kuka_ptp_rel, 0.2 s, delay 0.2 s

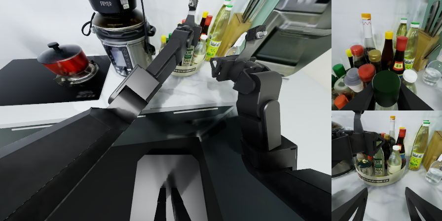R joints -17 21 16 -128 -17 -17 59, 562 -179 216, 96 20 -20, 20 -98 0, 59. L joints 54 7 -40 64 25 15 -29, 782 -108 228, 88 -45 -14, -45 -89 2, 28. Torso joints 63. Base. Camera 220 27 424, 50 0 -87, 0 -100 0

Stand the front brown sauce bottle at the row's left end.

R: GRIP(59.2)
L: PTP_REL {A1 2.87, A2 -0.19, A3 0.24, A4 3.34, A5 0.00, A6 1.11, A7 -4.00}
L: GRIP(0.0)
